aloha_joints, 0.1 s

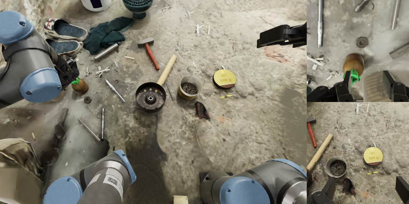R joints -71 -54 -111 -76 83 15, 375 -309 417, 49 3 -87, 3 -100 -2, 87. L joints -61 -72 -127 -62 92 157, 392 335 183, 11 9 -99, -78 62 -3, 50. Camera 77 2 745, 39 0 -92, 0 -100 0
[-1.072, -1.262, -2.220, -1.086, 1.599, 2.736, 0.57, -1.245, -0.937, -1.946, -1.328, 1.442, 0.256, 1.00]

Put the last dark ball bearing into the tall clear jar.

[-1.093, -1.318, -2.399, -0.801, 1.603, 2.899, 0.56, -1.245, -0.937, -1.946, -1.328, 1.442, 0.256, 1.00]
